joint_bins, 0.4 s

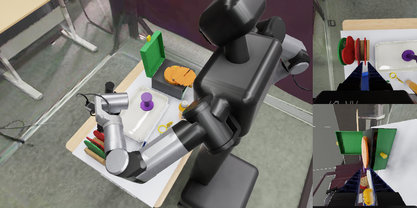R joints 36 -40 36 -92 -36 -52 -16, 184 -251 125, 97 13 -18, -18 -4 -98, 28. L joints -42 61 -39 -106 56 81 43, 412 259 180, 28 -1 -96, 0 -100 0, 18. Camera -57 585 1182, 29 -47 -84, -85 -53 0

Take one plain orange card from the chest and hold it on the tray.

125 128 129 131 127 127 133 70 128 128 128 128 128 128 128 45
